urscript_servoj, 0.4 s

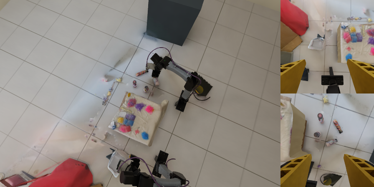R joints -18 101 93 -67 -6 -31, 372 -409 169, 28 2 -96, 24 -97 5, 72. L joints 12 76 98 -84 5 11, 271 353 308, 48 1 -88, 0 -100 -1, 93. Camera 292 104 1285, 10 -24 -97, -92 -40 1
servoj([-0.3089, 1.7710, 1.6253, -1.1628, -0.1066, -0.5413]) # right
rq_move(57) # right
servoj([0.2043, 1.3312, 1.7084, -1.4596, 0.0864, 0.1885]) # left
rq_move(0) # left

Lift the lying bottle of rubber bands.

servoj([-0.3334, 1.9465, 1.6538, -1.0420, -0.0920, -0.6918]) # right
rq_move(56) # right
